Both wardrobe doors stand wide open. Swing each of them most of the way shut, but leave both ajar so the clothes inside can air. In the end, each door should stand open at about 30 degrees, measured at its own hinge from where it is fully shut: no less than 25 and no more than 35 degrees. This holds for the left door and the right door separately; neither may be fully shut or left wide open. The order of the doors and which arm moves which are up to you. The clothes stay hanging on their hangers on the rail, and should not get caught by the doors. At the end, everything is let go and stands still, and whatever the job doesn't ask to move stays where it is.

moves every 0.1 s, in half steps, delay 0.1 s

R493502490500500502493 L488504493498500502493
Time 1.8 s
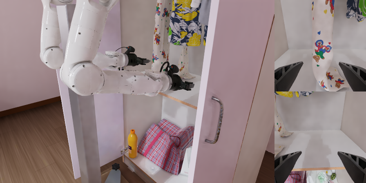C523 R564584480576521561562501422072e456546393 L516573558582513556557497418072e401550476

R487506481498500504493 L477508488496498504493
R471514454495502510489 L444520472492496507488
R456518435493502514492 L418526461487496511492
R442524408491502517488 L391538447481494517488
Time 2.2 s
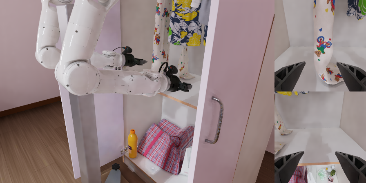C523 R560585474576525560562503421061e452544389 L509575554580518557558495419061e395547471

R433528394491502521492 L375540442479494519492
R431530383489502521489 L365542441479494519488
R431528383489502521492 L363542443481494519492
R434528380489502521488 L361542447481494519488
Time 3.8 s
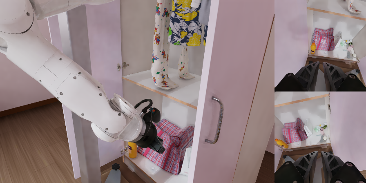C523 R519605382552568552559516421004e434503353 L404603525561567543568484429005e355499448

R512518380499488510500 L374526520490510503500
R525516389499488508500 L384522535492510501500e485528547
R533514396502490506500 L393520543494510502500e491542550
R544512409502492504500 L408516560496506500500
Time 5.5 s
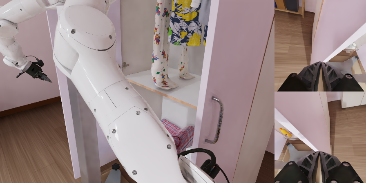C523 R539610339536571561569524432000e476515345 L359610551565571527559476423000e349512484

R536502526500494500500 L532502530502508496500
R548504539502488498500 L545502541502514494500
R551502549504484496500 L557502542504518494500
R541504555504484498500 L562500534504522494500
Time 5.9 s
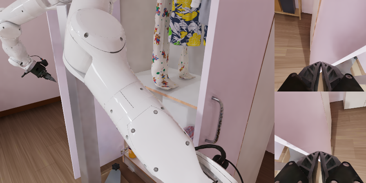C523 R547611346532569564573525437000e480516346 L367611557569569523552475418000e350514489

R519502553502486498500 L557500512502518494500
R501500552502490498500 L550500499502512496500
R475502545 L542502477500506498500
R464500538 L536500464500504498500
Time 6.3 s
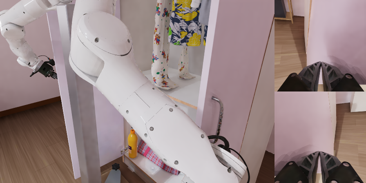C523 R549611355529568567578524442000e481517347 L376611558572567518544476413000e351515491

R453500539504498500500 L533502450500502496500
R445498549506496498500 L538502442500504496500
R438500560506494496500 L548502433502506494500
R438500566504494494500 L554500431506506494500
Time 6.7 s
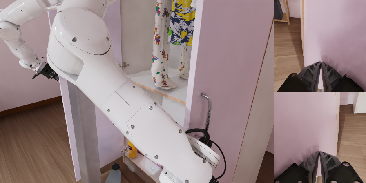C523 R539611365529566570579524444000e468515346 L385611549575564517540476412000e350514482

R435498578506494492500 L565500426506504492500
R432498586507494490500 L573500420506504492500
R434498594507492490500 L581498423506506492500
R438498596506494492500e447490511 L583498427508506493500
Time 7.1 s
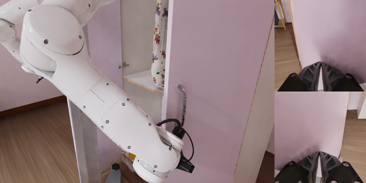C523 R529611379530562572582521447000e457514347 L397611537578560518537480409000e351513472

R444498599507494490500 L586498433509504491500
R446500599507494490500 L588498435507502490500
R451498603508494493500 L592498442506504492500
R457498606507494490500 L596496446508504493500
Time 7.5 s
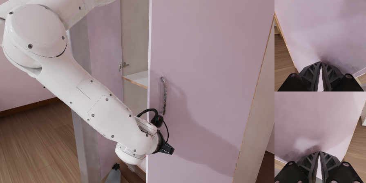C523 R518611401532556576586517452000e447514351 L416611523581555519533484407000e355514461

R465496608507496488500 L599496454511502491500
R471496610509498491500 L603496458509500491500
R477496613509500491500 L607496463509498491500
R483496613507502488500 L608494469509498491500
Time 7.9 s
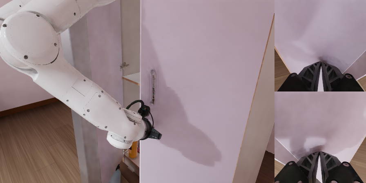C523 R512612421535551578588511454000e441517357 L435611514584550522531490406000e361518454

R487494611507502488500 L606494475509496491500
R491494612507502490500 L606494479511496491500
R497494604507502490500 L597494484508496493500
R502494598507502490500 L593492490506498492500
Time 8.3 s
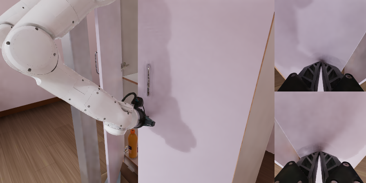C523 R510611442540546579588506452000e437523365 L455611510585544527533495406000e369523449

R507496587507504490500 L582494495508496493500
R507498579504504492500 L574496499508496495500
R508498569504502494500 L566498498504498496500
R508498563504502494500 L560496500504498496500
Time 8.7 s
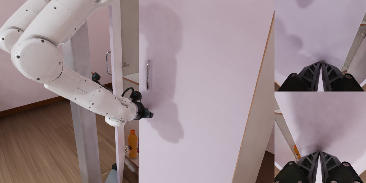C523 R511611455544542580587502451000e436528372 L468610509586541531534499406000e376527447

R509498553502502494500 L554496501504498494500
R509498549502502496500 L548498503504496496500
R509498541 L542498505
R508500537502502498500 L538498502500498496500e511514511
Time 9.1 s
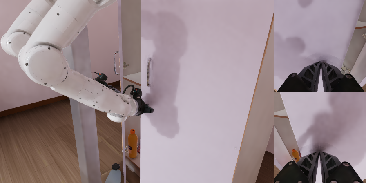C523 R513611466546539580586500450000e437532378 L478610509586538533536501407000e381531448

R508500531504502498500 L532498502e505514514
R506500528 L528498502502498496500
R507498522502502498500 L522498503
R505498520 L520498501
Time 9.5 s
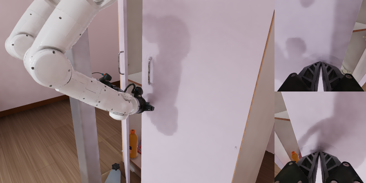C523 R514611471548537580586500449000e438534381 L483610510587536535537501407000e383533449

R503500516 L516498501
R503500512 L514500501e497506512
R502500506 L508500503e495504512
hold
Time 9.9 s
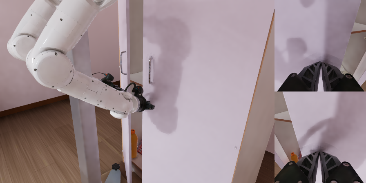C523 R515610474548536580586500448000e438535383 L486610510587536535538501407000e384534450

hold
hold
R495498492 L490498495
R489496483 L480494493
R473490458 L453490481
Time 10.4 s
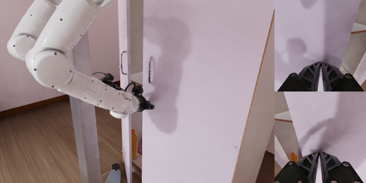C523 R514610473548536580586500448000e437534382 L484609510587535535537501407000e382533449

R462484435 L432486472
R453484421500502500530 L414488464498500502530
R453484421500502500530 L412486462498500502530
R458488431498500502540 L424488469500500502540
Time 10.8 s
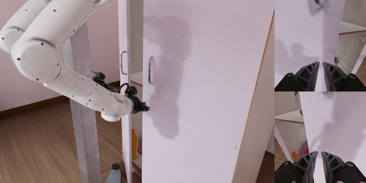C523 R508607462549535580585500448017e432528376 L473606505587535535537500407016e376527446

R466488442498498502534 L436490474500500502535
R478490461498500500534 L457494481500500502535
R486496473498500500520 L471498486500500502520
R495496488500500500508 L486498495500500500508
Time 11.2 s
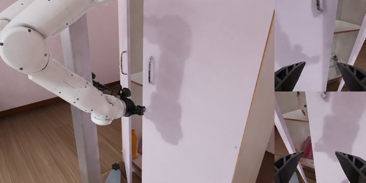C523 R502605452549536579585500448066e429521371 L462604500587535535537500407066e370519444

R498498494 L492500499
hold
hold
hold
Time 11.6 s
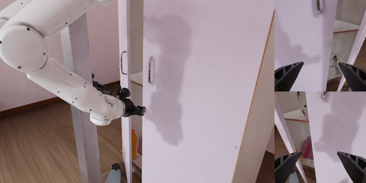C523 R501604451549536579585500448070e428520370 L461604500587535535537500407070e370519444

hold
hold
hold
hold
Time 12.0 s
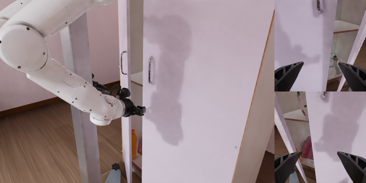C523 R501604451549536579585500448070e428520370 L461604500587535535537500407070e370519444

hold
hold
hold
hold
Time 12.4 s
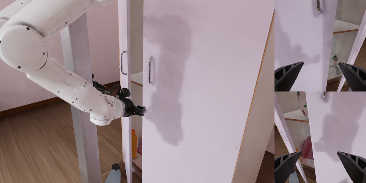C523 R501604451549536579585500448070e429520370 L461604500587535535537500407070e370518444

hold
hold
hold
hold
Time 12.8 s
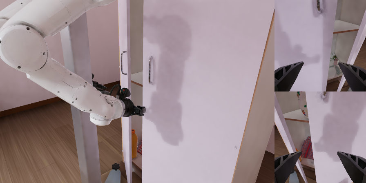C523 R501604451549536579585500448070e429520370 L461604500587535535537500407070e370518444

done
